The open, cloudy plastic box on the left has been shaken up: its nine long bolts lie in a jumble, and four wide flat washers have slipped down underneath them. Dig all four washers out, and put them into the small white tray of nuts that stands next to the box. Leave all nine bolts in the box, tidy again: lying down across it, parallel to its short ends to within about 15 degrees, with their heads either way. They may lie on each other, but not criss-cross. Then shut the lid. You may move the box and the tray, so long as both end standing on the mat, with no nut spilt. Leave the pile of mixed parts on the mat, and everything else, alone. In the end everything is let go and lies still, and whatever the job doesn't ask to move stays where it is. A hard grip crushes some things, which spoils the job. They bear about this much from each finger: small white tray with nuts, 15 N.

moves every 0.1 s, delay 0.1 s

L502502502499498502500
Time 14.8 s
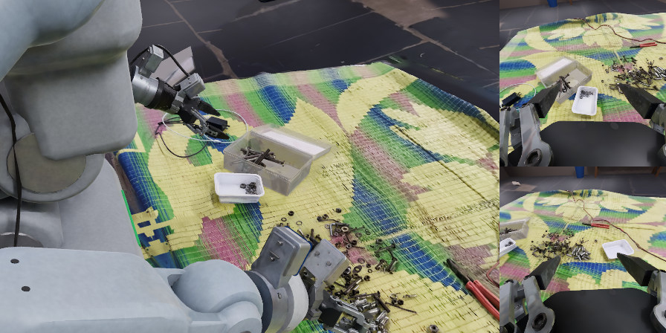C535 R535644374562559552563503422102e424550295 L487645496579558519523500403102e344569466

L503505504497497504500
L510507507494493507486
L513510511493490510486e524528506
L518509514492488511479e532534509
L518510512492490512487
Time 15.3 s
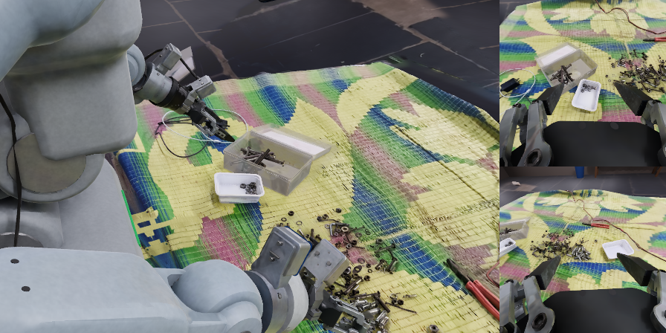C535 R535644374562559552563503422102e424550295 L488651500567571522536496407088e351577468

L519510512492489512482
L518513514492488512487
L514518516492489516481e549511600
L516518515491489516487e559512576
L517517518492489516482e562513552
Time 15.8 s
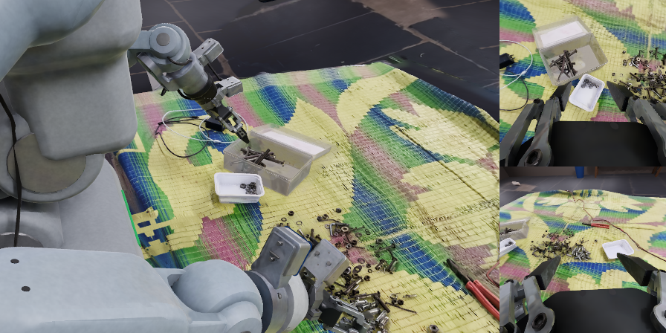C535 R535644374562559552563503422102e424550295 L495658505545587521556491418062e371588491

L518515519493489514487
L517515517492489513481
L516516515492488514487e556509515
L516516517492488514482e557505515
L517517515492488513488
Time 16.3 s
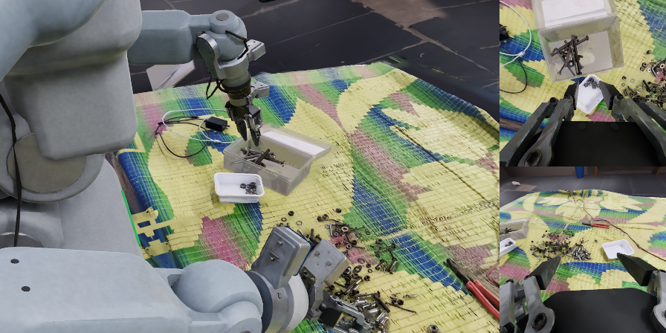C535 R535644374562559552563503422102e424550295 L502666512516598512573497432036e398594505

L510511512496492508492
L507511508497494506493e524492517
L505513506496495506495e522489522
L506513511497496506500
L504511507497496505500
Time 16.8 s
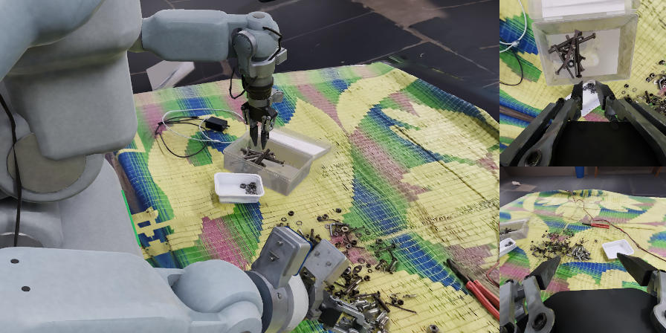C535 R535644374562559552563503422102e424550295 L506672516501600505581502442023e415592511

L503509504498496504500e516490514
L503508502498497503500e513487519
L502507506500499503500
L501507505499499503500
L502508502498498502500e511490512
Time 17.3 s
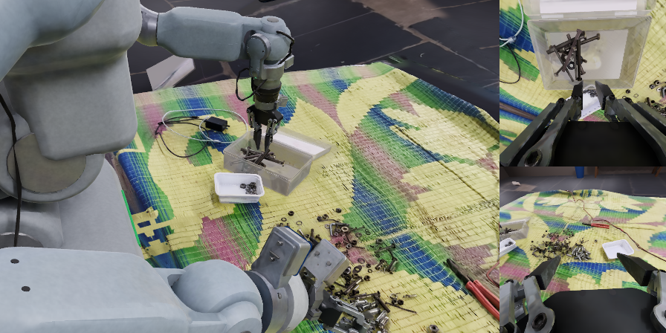C535 R535644374562559552563503422102e424550295 L508676518495600501584505446022e422589516

L502506501e510487516
L499503505
L499501502
hold
hold
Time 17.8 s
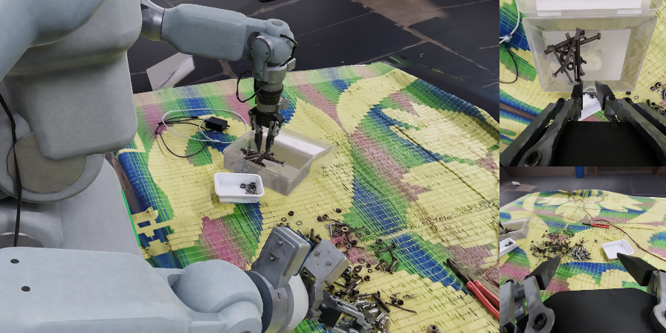C535 R535644374562559552563503422102e424550295 L508678518494600500585505447022e424586520

hold
L499505503503500499500
L497510505506501497500
L493515504508503496495e487493511
L492515502508503495495e486490514
L492513504508503496500
L495510501506503496500
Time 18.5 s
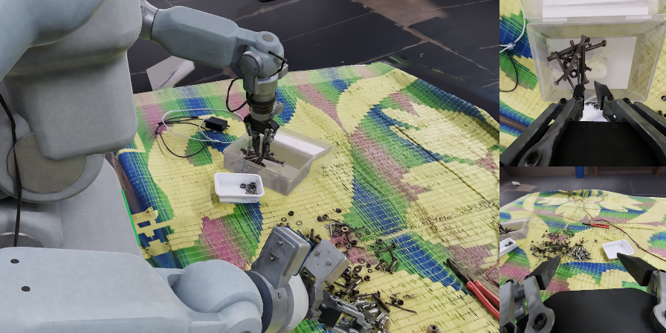C535 R535644374562559552563503422102e424550295 L507683522500599510584506446019e420584523

L495509500504502497500
L496505499
L498504500502501499500e499496505
L499505501503502498500e499496505
L498506502503502498500
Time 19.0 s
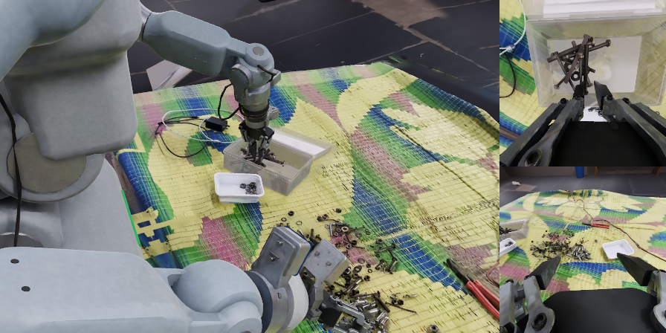C535 R535644374562559552563503422102e424550295 L505687523505598518583506445018e417584524

L498507500503501498500
L498505500
L498503498
L500501498
hold
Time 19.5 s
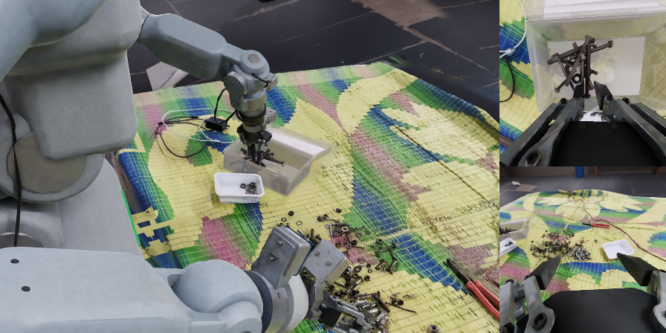C535 R535644374562559552563503422102e424550295 L505689524508597521583506444018e416583524

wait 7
L502502501
L503505502
L502505503
L501505504
L501506503
L501507503
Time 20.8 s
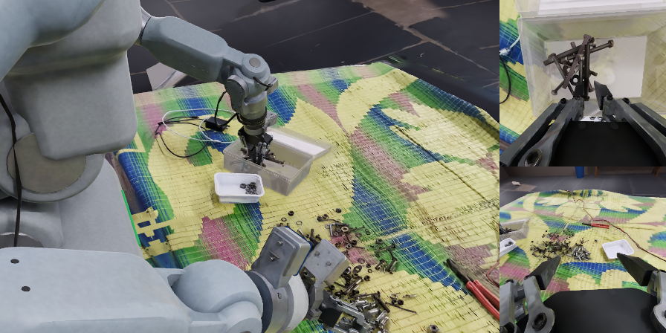C535 R535644374562559552563503422102e424550295 L505692524508597521583505444018e417584523

L501507502
L501506503
L500503502
hold
hold
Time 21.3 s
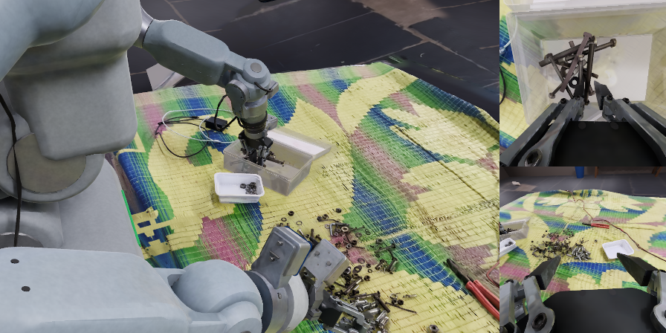C535 R535644374562559552563503422102e424550295 L506694524508598521583505444018e418585522

hold
L500499501501501500482
L500499501501501500482
L500500500500500500489
L501500500500500500492
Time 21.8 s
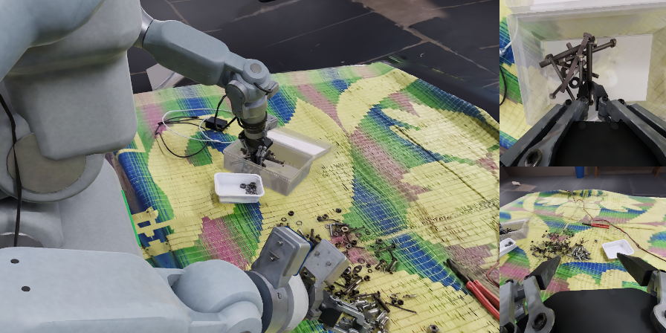C535 R535644374562559552563503422102e424550295 L506695525508597521582506443008e418585522

L500500501500500500492
L500500501500500500492
L501493501
L502487501
L510479499497500498492
L517475495494500497492
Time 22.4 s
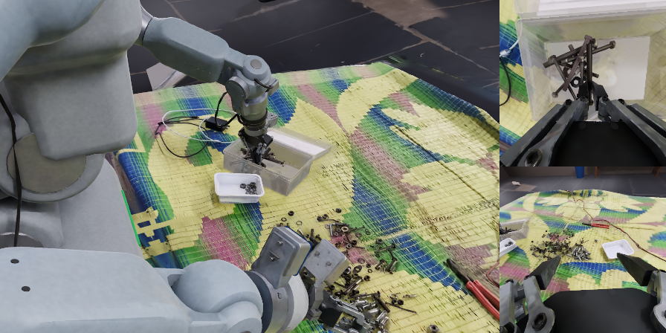C535 R535644374562559552563503422102e424550295 L506692524507598520582505443008e418584523

L526481491489499496492
L533491485485499495492
L533499486485498495492
L528502487487498495492
L521502490490499497492
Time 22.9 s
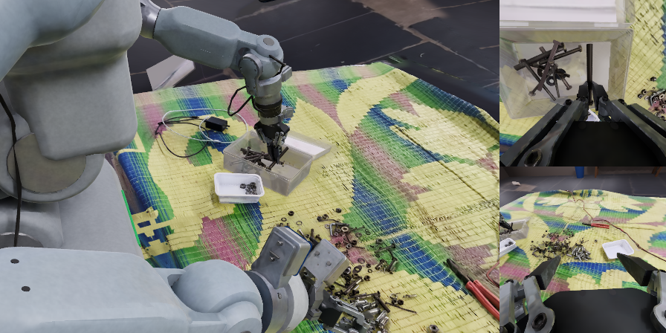C535 R535644374562559552563503422102e424550295 L519686517514599498582487445008e422583524

L515506493491499498492e513495503
L513509494492499497492e512494505
L507510499495499499492
L503509499496499500492
L506506497496500499492
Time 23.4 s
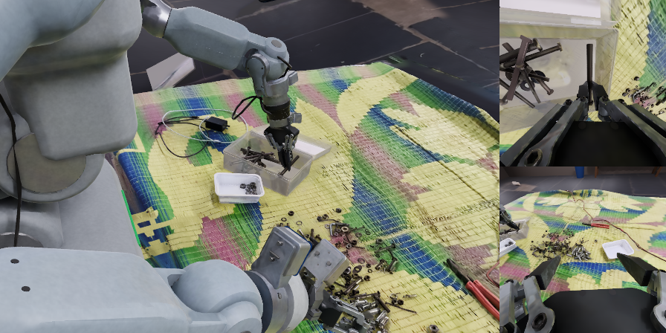C535 R535644374562559552563503422102e424550295 L525689513518597484582476449008e428581525

L504507497497500499492e508494505
L502508499498499499492e508492506
L500508502499500500492
L499508502498500500492
L501505500
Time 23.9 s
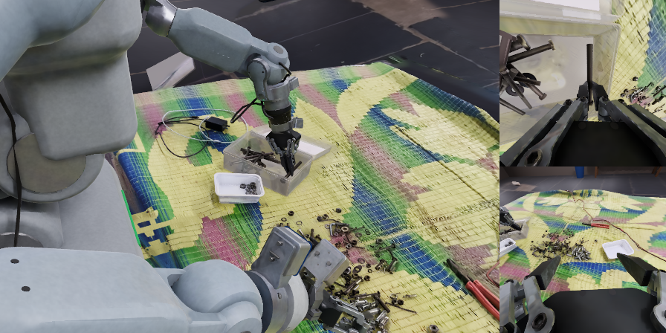C535 R535644374562559552563503422102e424550295 L527692512520596479582472450008e431580526

L500503499
Le503496504
Le503495504
L500500502
hold
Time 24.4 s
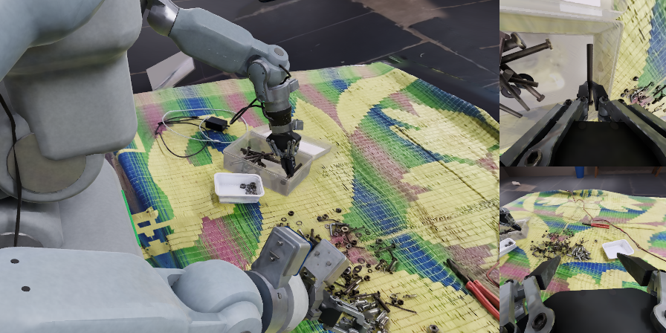C535 R535644374562559552563503422102e424550295 L527693511520596478582472450008e432579526

hold
hold
hold
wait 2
L500505500
L500509499
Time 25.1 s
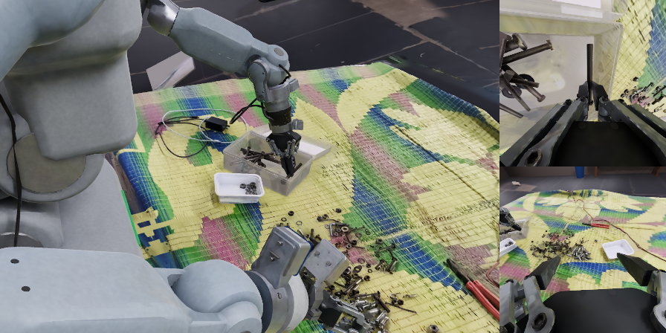C535 R535644374562559552563503422102e424550295 L527693512520596478582471450008e432579526

L499512497
L500512495
L499508496500500501514e507497501
L499503498500500501506e505496503
hold
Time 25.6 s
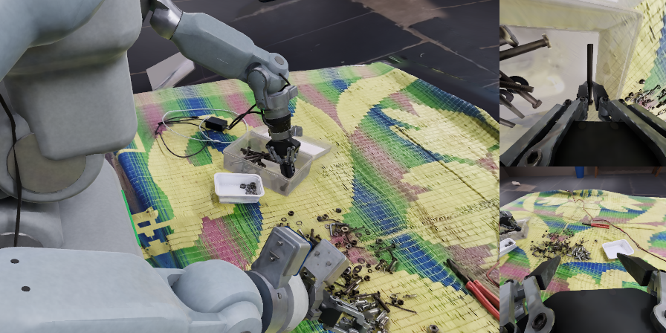C535 R535644374562559552563503422102e424550295 L527698511520596478583472451009e434580525

hold
hold
hold
L498494501502501500500
L497488502504501500500
L489481506508501500500
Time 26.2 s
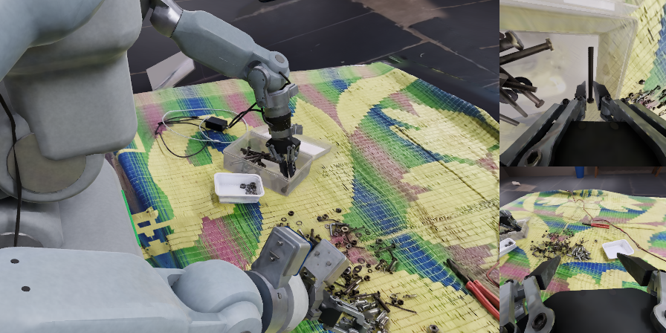C535 R535644374562559552563503422102e424550295 L527696512519596481582473450014e433578527

L481477508511501500500
L473483510512501500500
L470491508511502499500
L469496508510502500500
L480498503506502501500
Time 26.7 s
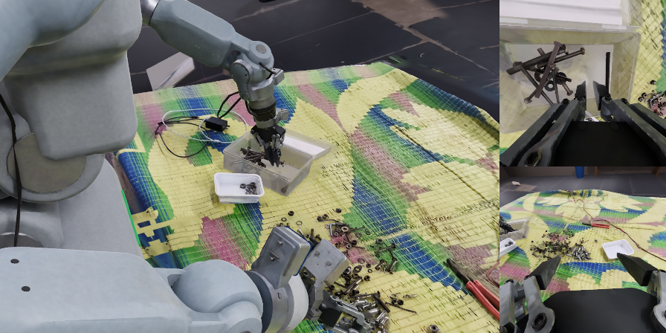C535 R535644374562559552563503422102e424550295 L515689521520598501582484446014e421574533

L486498501504501500504
L485499504505501500500
L481501506506501501500
L486500502505501500500
L489500501503500500500
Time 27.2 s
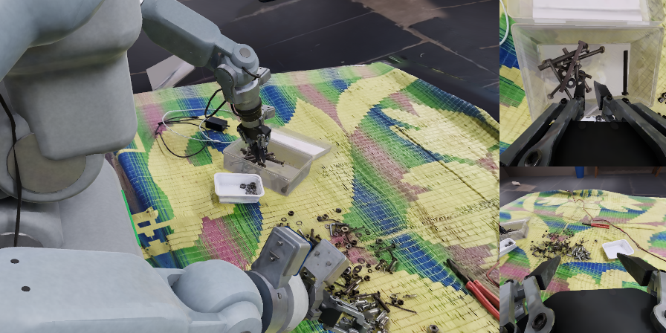C535 R535644374562559552563503422102e424550295 L507689524520597511582490443017e415572535

L491500501502500500500
L494500501
L494501500502501500500
L494501501503501500500
L493502500503500501500
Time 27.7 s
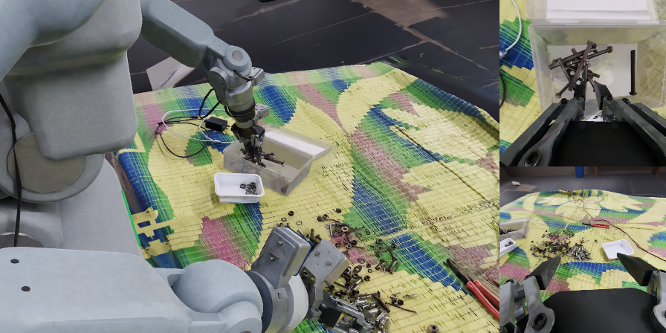C535 R535644374562559552563503422102e424550295 L504689526520597515581492442017e413571536

L493502501
L497501499
L499500498
L500499498
L500500498
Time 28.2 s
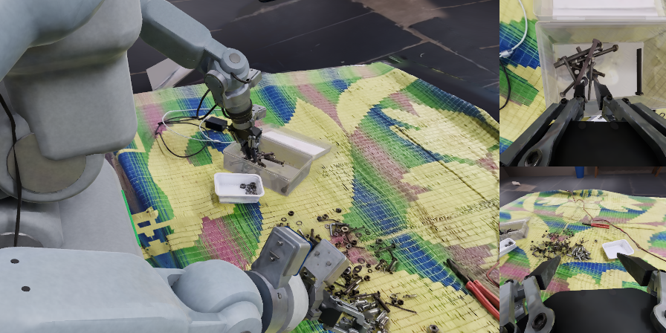C535 R535644374562559552563503422102e424550295 L502689527519597517582494442017e412571536

hold
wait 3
L501504500501503499500
L502509500502505498500
L500512500501503500500
L500512500
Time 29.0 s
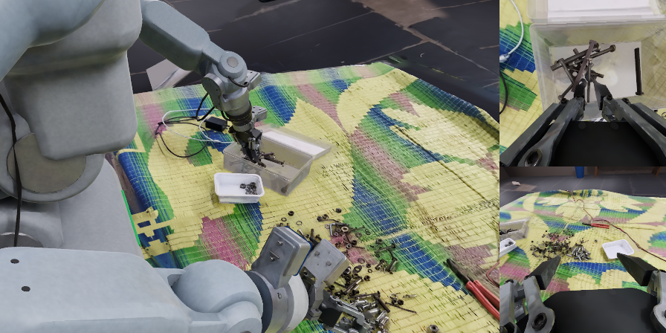C535 R535644374562559552563503422102e424550295 L503690527522596518579493439017e412571535

L501508501
L501505502
L501503501500500500482
L501501500500500500482
L501500500500500500490
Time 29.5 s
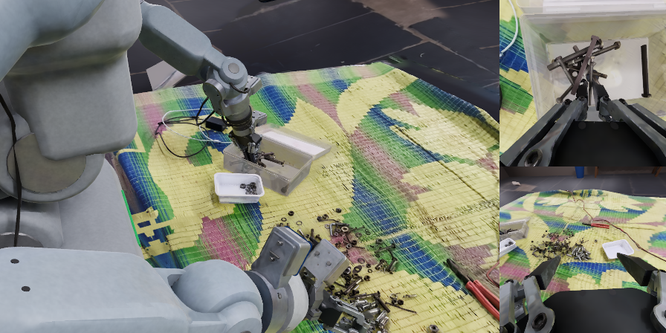C535 R535644374562559552563503422102e424550295 L503694527521596518579494439008e413573534

L501500500500500500495
L501500500500500500495
L501500500500500500495
L501492501
L502484502
L515476499497500501495
L527472495494499502495
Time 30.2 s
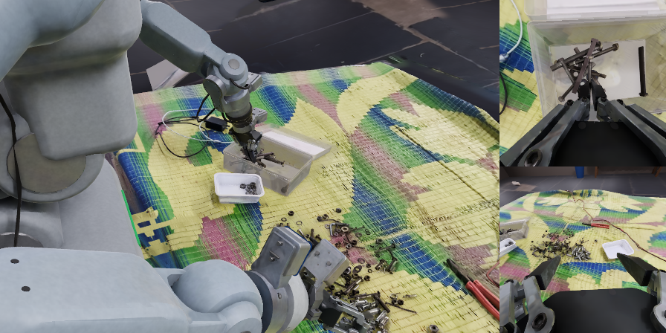C535 R535644374562559552563503422102e424550295 L503691527520597517579495439005e414572535

L538480492493498501495
L540493490492497502495
L535501491492497503495e532514485
L526500498495498502495e523510488
L519505499495497502495
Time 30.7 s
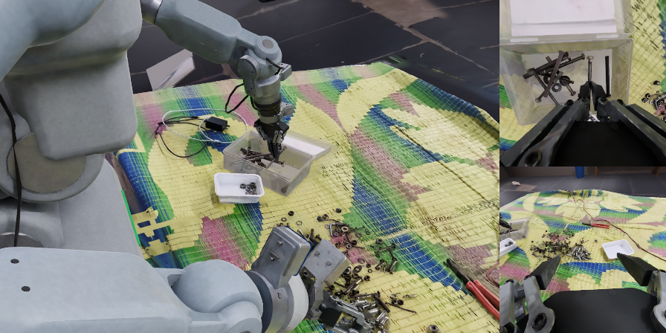C535 R535644374562559552563503422102e424550295 L519686521515599505581491442005e426575532

L516509497495498503495
L517509496495498503495
L514507498495498502495
L511506500496498501495
L506504501
